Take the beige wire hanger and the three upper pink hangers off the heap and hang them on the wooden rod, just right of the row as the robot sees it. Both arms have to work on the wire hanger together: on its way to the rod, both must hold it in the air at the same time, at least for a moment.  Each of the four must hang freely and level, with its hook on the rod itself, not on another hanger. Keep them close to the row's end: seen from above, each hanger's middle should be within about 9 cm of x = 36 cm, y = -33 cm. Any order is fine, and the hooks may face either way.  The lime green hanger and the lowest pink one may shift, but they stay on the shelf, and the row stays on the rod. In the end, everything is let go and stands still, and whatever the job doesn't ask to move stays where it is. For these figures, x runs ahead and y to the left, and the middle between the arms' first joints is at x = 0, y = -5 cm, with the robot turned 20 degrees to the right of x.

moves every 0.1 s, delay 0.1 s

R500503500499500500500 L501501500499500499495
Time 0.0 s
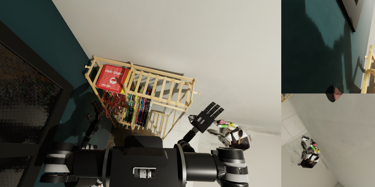C568 R621787316501538592600501499117e623793212 L384785322504535594498594465122e409784198

R501505500498499500500 L501502500498500498495
R501510499496498499500 L503503500497501497500
R502514499495498498500 L504504500497502496500e491496489
R502518499493497498500e502497488 L505505500496502495500e489495486
R502521498492496498500e502496487 L507507500494502494500
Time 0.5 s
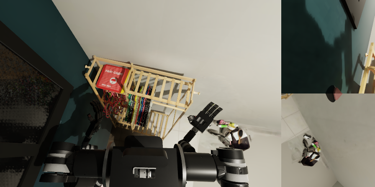C568 R622792316498544590600499502117e625792210 L386786322507539592503592461117e408783195

R502524496491496499500 L507507500493502493500
R502525496491496499500 L507508500493502492500
R502527495491496499500 L507508499493502492500e492493486
R502529493490495499500 L507508500493502492500e488493484
R502533491488494499500e510494486 L510510499492503491500
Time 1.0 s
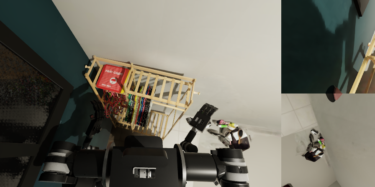C568 R622805314492559581599499511117e629790205 L389790322517549585513585448118e407780190

R502537489487493499500e510493485 L510510500491503490500
R500539485487493500500 L510510500490504489500
R499539483487493501500 L510510500490504489500e487494487
R496541478486492503500 L510511500490503489500e484494487
R494543475485491504500 L512512499489504488500
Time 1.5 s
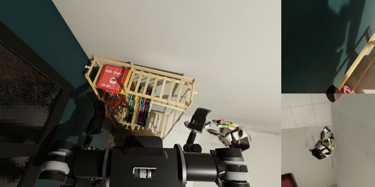C568 R621826307481576562597505525117e636787199 L394795322533559573525570433117e404777184

R492540472486490505500 L512512500489504488500
R490536471487491505500 L511512500489504488500
R486534468488491507500e514488486 L511511500489503488500e483497494
R481532466488491509500e514487486 L511511500489503488500e480498495
R478528462489492510500 L513512500489504487500
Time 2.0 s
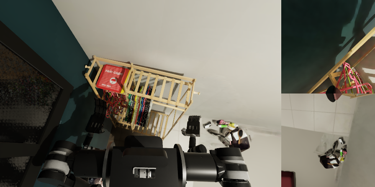C568 R613846292461585537589524538117e646781193 L400802322552564557534546418118e397775181

R473524462490492512500 L511512501489504488500
R468519461492493514500 L511512501489504488500
R465514462493494516500 L511511501490504488500
R464506465495495516500 L511511501490504488500
R463500469497496515500 L510511501489504488500
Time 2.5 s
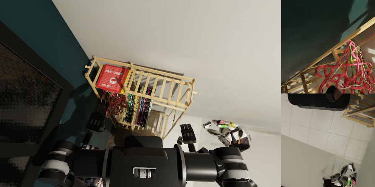C568 R595856272435574518573553544117e653774187 L407808322571559539535518408117e388776182

R467496475498498513500 L510511501489504489500
R473493482499499511500 L510511501490503489500
R481494488500499508500 L509510500492503490500
R487496491500500506500e494494486 L507508500493503492500
R493498494500500503500e493495488 L505506501494502494500
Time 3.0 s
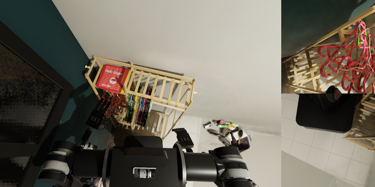C568 R580853263420559515558567545117e655770182 L412814322584549523530493405117e379778186

R498500497 L504504501496501496500
L502503500
hold
hold
hold
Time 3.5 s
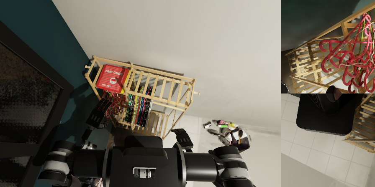C568 R579853262420557515557568545117e653769179 L413815323587546519528487405117e376779188

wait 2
R499501500e500500500
R496501501500500502500e499501500
R492502503500499503500e497502500
R489503505501498504500e494503499
R485503506501498505500e491504499
R482503506501498506500e489505499
R479503508502498508500e488505499
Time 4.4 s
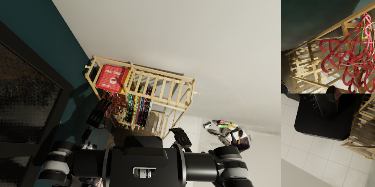C568 R573854264415551513551572548117e650771179 L413815323587546519528487405117e376779188

R477503509502498509500e486506499
R475501510502498510500e484506499
R474499511503498511500e483506498
R474498512504498512500e481506498
R473495512505499512500e480507499
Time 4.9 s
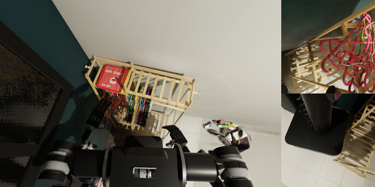C568 R560855270406533512534577555117e642774178 L413815323587546519528487405117e376779188

R474492513505500513500e479507499
R475490513506499513500e479506500
R477487514506501515500e479506500
R480484514506502516500e477505500
R483482513508502515500e476505500
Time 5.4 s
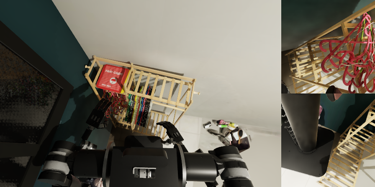C568 R546849278401506514514576564117e630777178 L413815323587546519528487405117e376779188

R486480512509503514500e476504500
R489478512509505515500e475503500
R492476511509506515500e475503501
R496475509509506514500e476502501
R500475508510507513500e476501501
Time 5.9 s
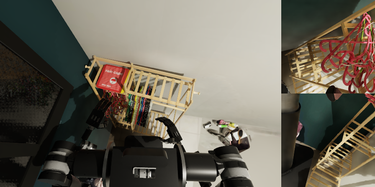C568 R541835285406473520499562578117e616779178 L413815323587546519528487405117e376779188

R504475506510508513500e476501501
R506475503510509512500e476500501
R508476501510509510500e477499501
R510477498510509510500e478499502
R511479496510510509500e480499503
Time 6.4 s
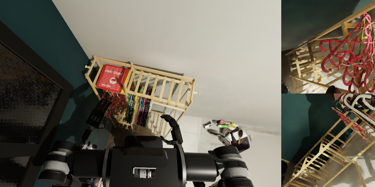C568 R544822286416452526500546589117e605779179 L413815323587546519528487405117e376779188

R511481495509510507500e481498502
R510482494508510506500e482498502
R510484492508509506500e483498502
R509486491507508505500e485498502
R508487491506508504500e487497501
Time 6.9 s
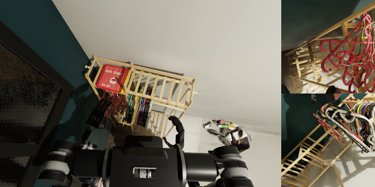C568 R550812282428437530512531594117e596778181 L413815323587546519528487405117e376779188

R507489491505507503500e489497500
R505491493504506502500e491498500
R504493494503505502500e492498500
R503496495502504501500e494499500
R501498497e497499500
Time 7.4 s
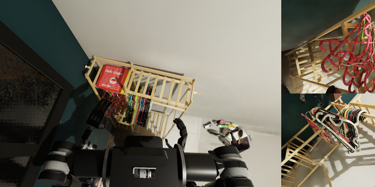C568 R553807278434432533522524595117e591777181 L413815323587546519528487405117e376779188

Re499500500
hold
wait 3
L499504496500500502495
L498508492500499504495
L497509489500498504500
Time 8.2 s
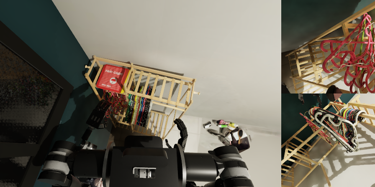C568 R554807277435432533523523594117e590776181 L413816322586548520529488405112e377778187

L497509489500498504500
L497509489500498504500
L498509490500498504494
L498509490499498504494
L497509489500498504500
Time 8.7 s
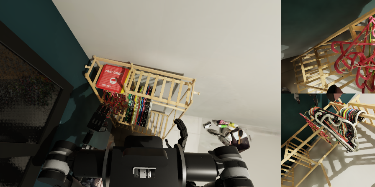C568 R553807277435432533523523594117e590776181 L411821316581554523533491406106e383776182

L497509489500498505500
L498510489500498504500
L498509490500498504495
L497510490499498504495
L497510490500499504500
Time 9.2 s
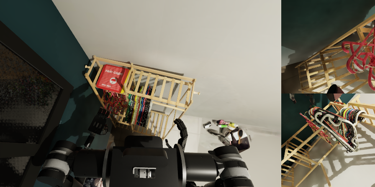C568 R553807277435432533523523594117e590776181 L410826311575561526537495407100e389773177

L498510490500499504500
L498511492500498503500
L499512494500499502500
L499509496
L499508498
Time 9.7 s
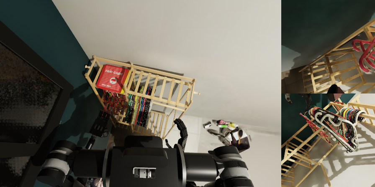C568 R553807277435432533523524594117e590776181 L408832306571565528539497408100e393771176

L500511500
L500509500
L500505500
L505503501500501501500
L510502503500503501500e488502502
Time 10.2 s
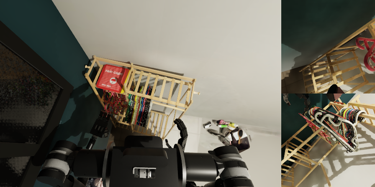C568 R553807277435432533523524594117e590776181 L409836306570565528539497408100e393772177

L512502500500505500500e483502502
L512503496500506499500
L507504492500504500500
L504504488500503501500
L503503489
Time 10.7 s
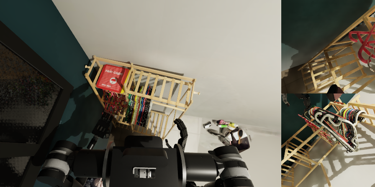C568 R553807277435432533523524594117e590776181 L413837304572566522532497405100e388772177

L503503489500502500500
L504504488
L503504489500502500500
L502503490499502500500e492496496
L502503490499502500500
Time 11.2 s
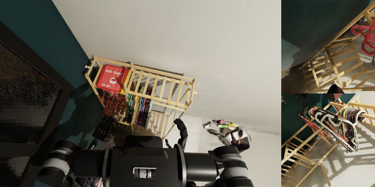C568 R553807277435432533523524594117e590776181 L415839299573566520528498404100e387770174

L503503490500502500500
L502502493
L501501497
hold
L499495501
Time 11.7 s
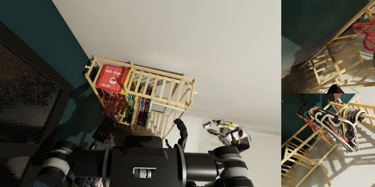C568 R553807277435432533523524594117e590776181 L416840295573566518526497404100e385769173

L498489503
L499485502
L500482501501500501500
L500489501502502503488
L501496502503503503488
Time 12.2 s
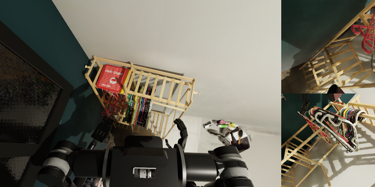C568 R553807277435432533523524594117e590776181 L415833296572567518525499403087e384767171

L501499502503502503500
L501499502502502504500
L501499501502502503500
L501499502502502503490
L500500502502503503490
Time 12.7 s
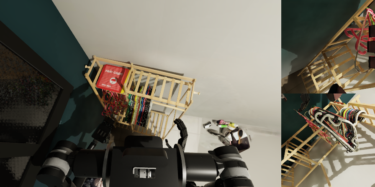C568 R553807277435432533523524594117e590776181 L416832297569570519522505403082e383767172

L501499502503503504500
L501500502503503504500
L501500501502502502500
hold
hold
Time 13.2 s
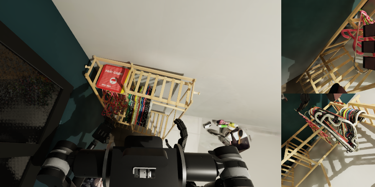C568 R553807277435432533523524594117e590776181 L416832298566573519517510402077e381768173

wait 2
L500499502501501501500e501501501
L498495507505502505500e502503503
L496490512509504510500e502506506
L496487516512507513500e503508508
L496486518515509517500e505511511
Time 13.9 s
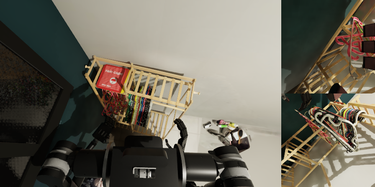C568 R553807277435432533523524594117e590776181 L415829302559577523510522403077e382770175

L498487517516510519500e506512513
L502490515516511520500e506513514
L504494513515513521500e507513516
L506499510513513521500e507513516
L507504507512513520500e507512516
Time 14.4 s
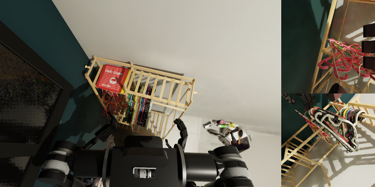C568 R553807277435432533523524594117e590776181 L417824309535586538476547415077e385776182

L508507504510513517500e506511515
L507510502507511515500e506510514
L506511500505509512500e505507511
L504509500503507509500e503506509
L502506500502504505500e502503505
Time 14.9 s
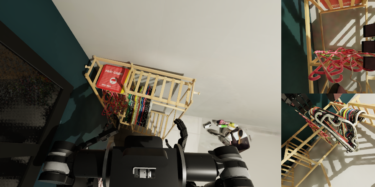C568 R553807277435432533523524594117e590776181 L421829310520587545446548431077e389781188

Le501501502
hold
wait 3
L499502501499501501500
L498504503
L498504504499501502496
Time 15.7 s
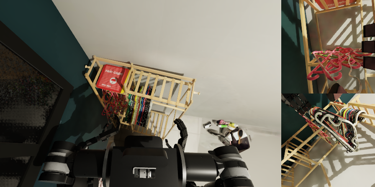C568 R553807277435432533523524594117e590776181 L421831310518587545442547433077e388782190

L499504503498501502500
L499504503499501502500
L499505502
L500507502500501501500
L501508502
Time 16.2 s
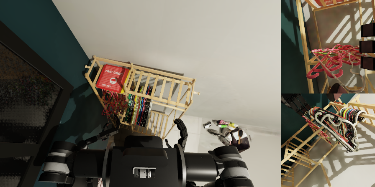C568 R553807277435432533523524594117e590776181 L420834311516588544440544433072e387783192

L501508501
L501508501
L502505502500500500492
L502501503500500500492
L502500503
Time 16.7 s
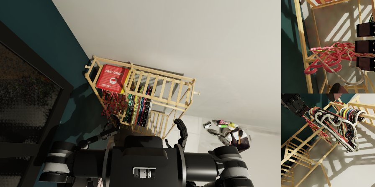C568 R553807277435432533523524594117e590776181 L421837312516589544439544434064e387784194

L502500503500500500495
L502500502500500500492
hold
L500500500500500500496
L500500500
